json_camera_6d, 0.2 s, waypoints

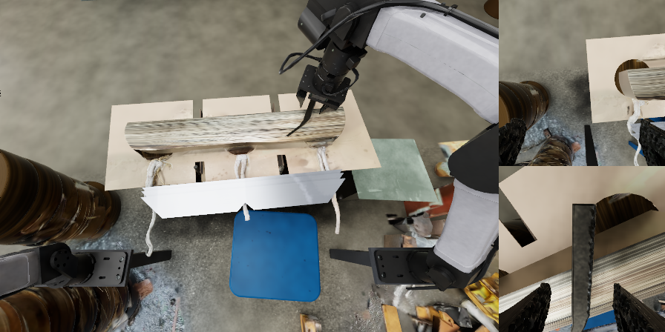R 162 -155 525, -3 29 96, 93 37 -8, 51. L -438 -117 306, 0 -11 99, 100 1 0, 94. Camera 1065, 0 -35 -94
{"right": {"position": [0.162, -0.155, 0.525], "rotation": [0.377, -0.885, 0.274, 0.926, 0.368, -0.084], "gripper": 0.051}, "left": {"position": [-0.438, -0.117, 0.306], "rotation": [0.009, -0.993, -0.114, 1.000, 0.009, -0.002], "gripper": 0.094}}

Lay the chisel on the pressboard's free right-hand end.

{"right": {"position": [0.161, -0.154, 0.535], "rotation": [0.377, -0.888, 0.264, 0.926, 0.371, -0.073], "gripper": 0.050}, "left": {"position": [-0.438, -0.117, 0.306], "rotation": [0.009, -0.993, -0.114, 1.000, 0.009, -0.002], "gripper": 0.094}}
